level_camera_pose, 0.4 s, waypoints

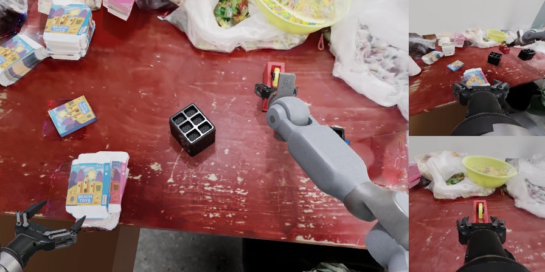R 220 962 656, 7 65 76, 100 0 -9, 81. L -319 829 223, 29 60 74, 94 -2 -35, 102. Camera 1010, 0 90 44, 100 0 0
R555740414507565576600500491081 L420707306529560574594498465102

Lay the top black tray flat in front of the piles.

R555739414507564576600500491081 L420707306529560574594498465098
